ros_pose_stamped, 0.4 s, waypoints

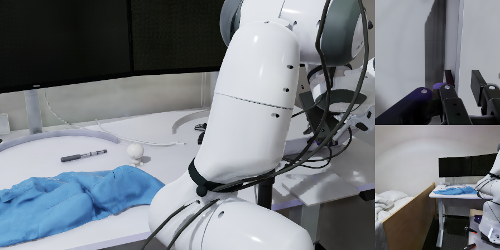R 623 -330 79, 66 21 -73, 69 23 69, 24. Camera -534 81 567, 93 -5 -36, -5 -100 0
pose: {position: {x: 0.6226, y: -0.3300, z: 0.0788}, orientation: {x: 0.545, y: 0.752, z: 0.298, w: 0.219}}
gripper: {position: 0.0238}

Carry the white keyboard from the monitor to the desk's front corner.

pose: {position: {x: 0.5973, y: -0.3357, z: 0.0521}, orientation: {x: 0.546, y: 0.753, z: 0.297, w: 0.216}}
gripper: {position: 0.0240}
